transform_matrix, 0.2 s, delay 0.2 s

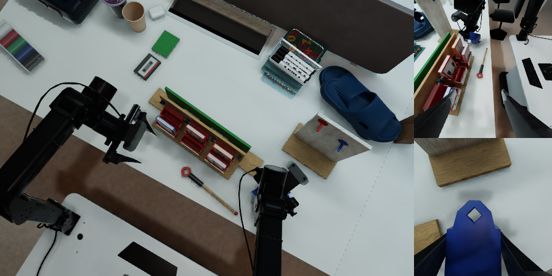R 415 -235 45, 41 -19 -89, -40 -92 1, 74. L 309 155 202, 2 -80 -60, -100 -4 2, 82. Camera 248 -73 1126, 17 10 -98, 48 -87 0
right matrix: 0.819 -0.401 0.411 0.415 -0.353 -0.916 -0.189 -0.235 0.452 0.009 -0.892 0.045; gripper: 0.074
left matrix: 0.041 -0.999 0.024 0.309 -0.598 -0.044 -0.800 0.155 0.800 0.018 -0.599 0.202; gripper: 0.082

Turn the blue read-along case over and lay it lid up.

right matrix: 0.811 -0.402 0.425 0.416 -0.359 -0.915 -0.181 -0.234 0.462 -0.006 -0.887 0.049; gripper: 0.061
left matrix: 0.041 -0.999 0.025 0.309 -0.599 -0.045 -0.800 0.155 0.800 0.018 -0.600 0.202; gripper: 0.083
